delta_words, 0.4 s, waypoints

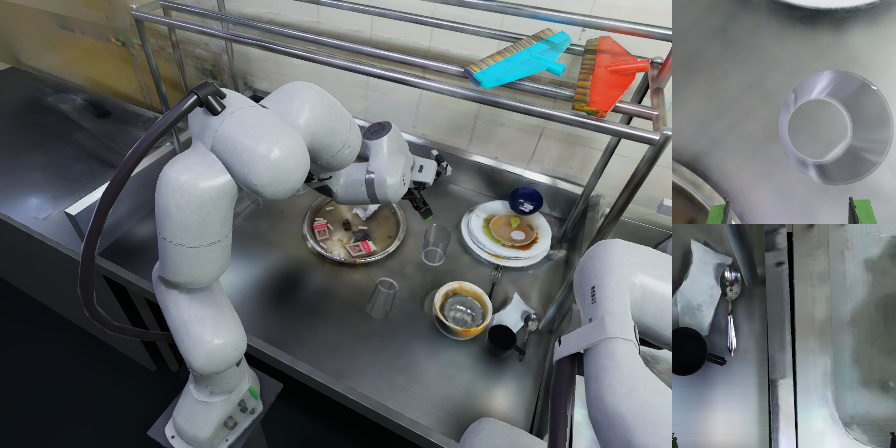R 507 574 436, 25 87 43, 88 -2 -47, 87. L 240 784 883, 44 87 21, 38 3 -93, 52. Camera 984, 0 69 73, 100 0 0

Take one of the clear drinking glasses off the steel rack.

L right 10 down 1 away 6 cw 1 tipright 1 open 1
